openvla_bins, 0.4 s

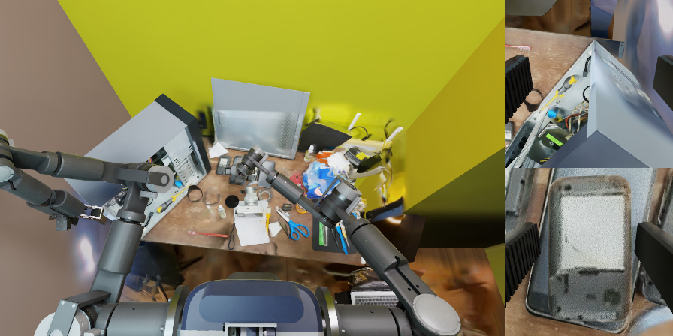R -61 16 1321, -9 3 100, 100 -2 9, 63. L -473 158 826, 3 46 89, -100 2 2, 75. Camera 1213, 0 -45 -89

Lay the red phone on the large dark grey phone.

139 120 106 118 128 118 114 128 128 128 128 128 128 255
